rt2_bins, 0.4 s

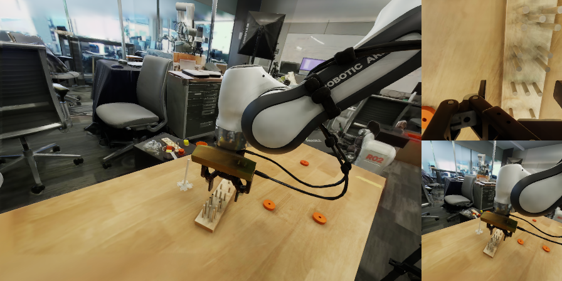R 628 263 40, -3 -1 -100, 89 45 -3, 78. Camera 380 560 399, 67 -60 -45, -61 -78 12

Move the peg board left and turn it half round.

0 128 128 119 128 126 128 27
